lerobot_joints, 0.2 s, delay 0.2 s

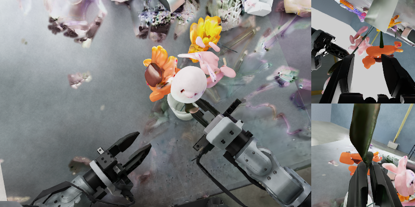R joints -34 -48 37 -20 33 -3 3, 314 -12 195, 65 76 3, 73 -64 24, 4. L joints -57 79 -116 -25 99 58 3, 239 80 121, 70 -70 -12, 59 66 -46, 38. Camera 149 5 854, 23 6 -97, 5 -100 -6
{"right_j1.pos": -33.8, "right_j2.pos": -48.2, "right_j3.pos": 36.7, "right_j4.pos": -20.3, "right_j5.pos": 32.9, "right_j6.pos": -2.7, "right_j7.pos": 2.6, "right_grip.pos": 5, "left_j1.pos": -57.4, "left_j2.pos": 79.4, "left_j3.pos": -116.1, "left_j4.pos": -25.3, "left_j5.pos": 99.1, "left_j6.pos": 58.4, "left_j7.pos": 2.9, "left_grip.pos": 47}

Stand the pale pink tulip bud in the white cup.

{"right_j1.pos": -31.0, "right_j2.pos": -42.6, "right_j3.pos": 40.2, "right_j4.pos": -8.1, "right_j5.pos": 25.4, "right_j6.pos": -14.0, "right_j7.pos": 5.0, "right_grip.pos": 0, "left_j1.pos": -57.9, "left_j2.pos": 79.3, "left_j3.pos": -116.6, "left_j4.pos": -25.2, "left_j5.pos": 99.1, "left_j6.pos": 58.7, "left_j7.pos": 2.8, "left_grip.pos": 49}
